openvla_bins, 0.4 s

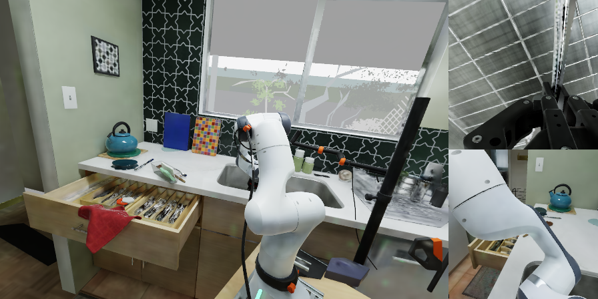R 149 336 1219, -32 85 41, -60 16 -79, 10. Camera 484, 11 -96 -27

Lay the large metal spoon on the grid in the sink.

127 135 130 128 128 128 0
